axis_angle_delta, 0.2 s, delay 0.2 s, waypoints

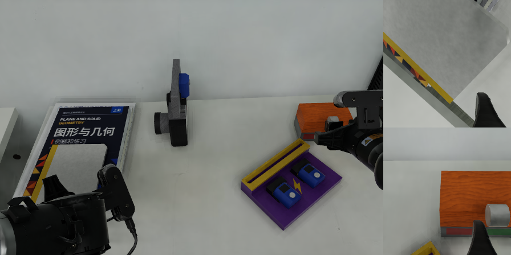R 443 -248 98, 87 0 -50, 0 -100 0, 40. L 248 261 92, 40 46 -79, -73 -36 -58, 35. Camera 6 29 581, 67 3 -74, 0 -100 -4

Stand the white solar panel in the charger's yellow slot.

right position: 0.0 0.0 0.1; rotation: 0.60 -0.78 0.18 0.5; gripper: 4.0
left position: 1.5 -1.6 0.0; rotation: 0.03 -0.99 0.17 15.5; gripper: 3.6
